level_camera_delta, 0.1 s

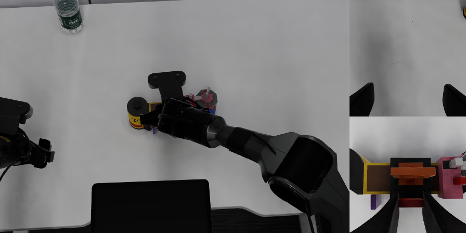R -3 1044 527, -4 87 49, 99 -1 11, 23. L -291 970 417, 11 88 46, 98 -1 -22, 68. Camera 1144, 0 89 45, 100 0 0

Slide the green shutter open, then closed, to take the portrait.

R500477500500500500488 L500500500500500500501
